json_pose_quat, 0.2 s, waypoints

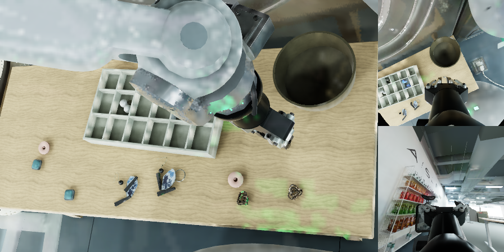R -10 -888 925, 28 -86 44, -96 -25 11, 98. L 352 33 244, 1 0 -100, -39 -92 0, 20. Camera 151 -185 933, 27 45 -85, 16 -89 -42
{"right": {"position": [-0.010, -0.888, 0.925], "rotation": [0.541, 0.446, -0.285, 0.653], "gripper": 0.098}, "left": {"position": [0.352, 0.033, 0.244], "rotation": [0.001, -0.980, 0.201, -0.004], "gripper": 0.020}}

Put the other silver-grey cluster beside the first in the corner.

{"left": {"position": [0.350, 0.032, 0.234], "rotation": [0.000, -0.980, 0.201, -0.002], "gripper": 0.021}}
